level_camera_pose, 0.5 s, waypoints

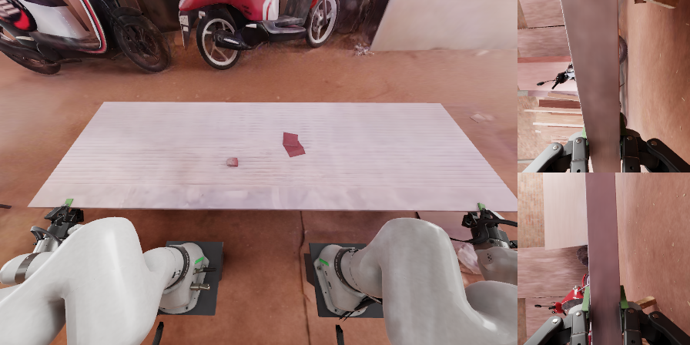R 1067 708 166, 40 6 92, 0 100 -7, 32. L -916 708 190, -10 -2 99, -3 100 2, 32. Camera 694, 0 89 45, 100 0 0
R767677291540506592500600493032 L271677298490498599497600502032

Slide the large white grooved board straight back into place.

R770670294540502592502600497000 L275677290490497599498600503000
